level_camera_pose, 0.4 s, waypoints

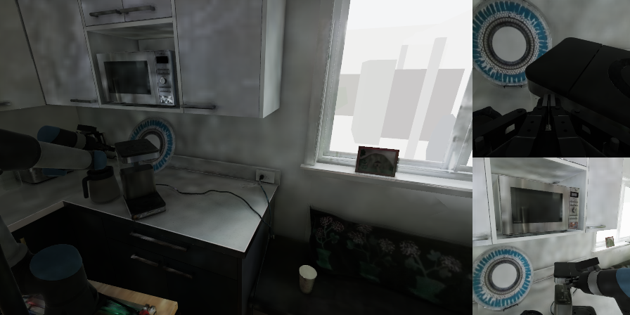R -631 354 1093, 36 47 81, 91 0 -40, 1. Camera 868, 0 35 94, 100 1 0
R342588523536547581591500460001

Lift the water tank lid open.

R344578527536546581591500459000
